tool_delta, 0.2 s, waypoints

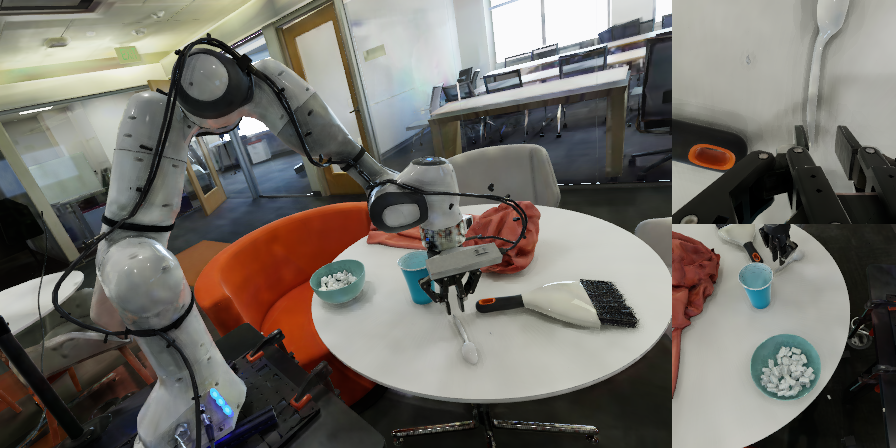R 135 518 661, -1 100 -1, -100 -1 -4, 26. Camera 570, -10 35 93, 96 27 0

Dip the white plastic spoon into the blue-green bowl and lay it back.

R499498501501499500501
